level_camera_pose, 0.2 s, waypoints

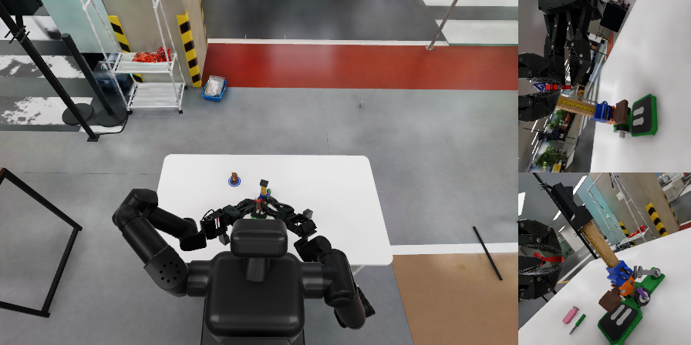R 23 1204 616, -70 30 65, -19 79 -58, 20. L -9 1190 605, 72 31 62, -70 31 65, 8. Camera 1384, 1 84 54, 100 -1 0
R506801404430530565481579442020 L498797401572531562430531565008

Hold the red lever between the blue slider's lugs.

R508801402430531564481579442021 L498797401572531562430531565000
